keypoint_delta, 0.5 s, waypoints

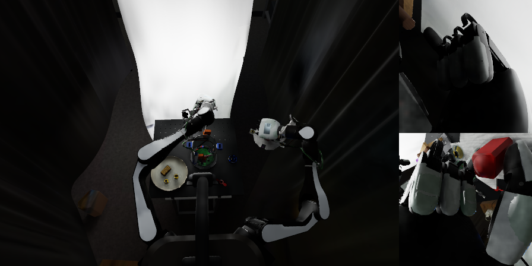R 352 941 593, 0 100 -1, 89 -1 -46, 27, tips 40 97 68, 43 48 76, 23 76 1, 39 72 -12, 53 71 -25. L 33 944 715, 26 96 -2, 10 0 100, 32, tips 33 -102 76, 36 -48 83, 15 -76 10, 31 -76 -4, 44 -76 -15. Camera 1157, 1 84 54, 100 -1 0

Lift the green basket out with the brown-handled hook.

R500500500524500488476500512t500500500 L502522510497500508497500493t500500500i500500500
